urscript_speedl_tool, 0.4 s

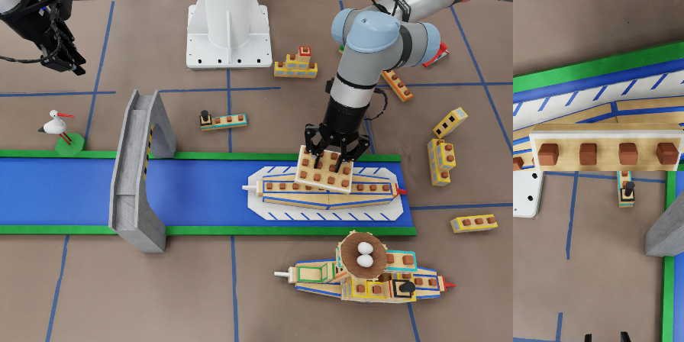R -376 594 535, 26 96 4, 16 0 -99, 29. L 191 669 331, -8 93 -37, 98 0 -21, 46. Camera 791, 4 91 42, 100 -5 0

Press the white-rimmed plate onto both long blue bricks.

speedl(in_tool([0.000, 0.000, 0.000, 0.00, 0.00, 0.00]), a=5) # right
rq_move(168) # right
speedl(in_tool([0.010, 0.005, 0.034, -0.01, 0.00, -0.04]), a=5) # left
rq_move(238) # left
